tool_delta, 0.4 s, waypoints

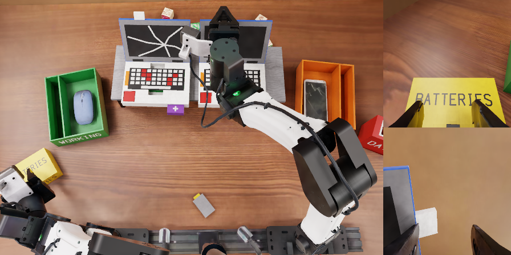R 64 651 489, 3 11 99, 1 -99 11, 45. L -442 805 130, -53 43 72, 82 5 57, 44. Camera 902, -2 95 31, 100 2 0

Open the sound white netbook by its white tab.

R502502502499501500499 L500500500500500500501
